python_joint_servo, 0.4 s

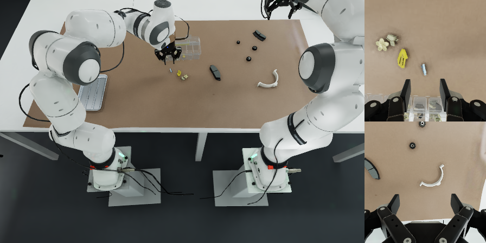R joints -1 -5 1 -99 -3 91 4, 520 -410 337, -6 -6 -100, -3 -100 6, 87. L joints -17 9 -20 -117 5 127 137, 490 95 96, 1 0 -100, -11 99 0, 44. Camera -302 3 987, 43 2 -90, 1 -100 -2
right.servo_j([-0.015, -0.091, 0.014, -1.725, -0.052, 1.582, 0.064])
right.gripper.move(0.087)
left.servo_j([-0.301, 0.160, -0.349, -2.045, 0.084, 2.219, 2.393])
left.gripper.move(0.044)

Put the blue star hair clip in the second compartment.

right.gripper.move(0.088)
left.servo_j([-0.298, 0.251, -0.342, -2.002, 0.121, 2.251, 2.422])
